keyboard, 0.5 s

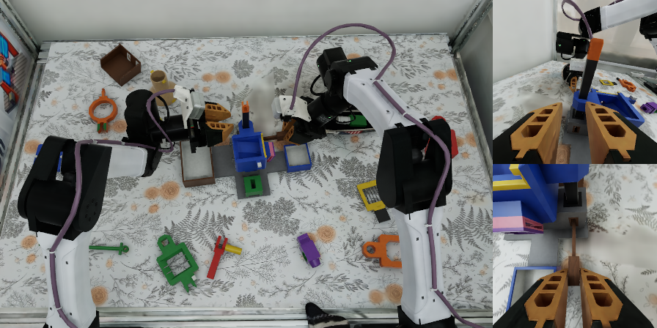R 91 813 449, -62 77 -12, -13 5 99, 12. L -50 739 444, 98 7 20, 21 -14 -97, 28. Camera 845, -1 91 42, 100 1 0

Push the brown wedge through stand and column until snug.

R> r1 x12 L> a16 f2 s5 k3 q4 j3 x6
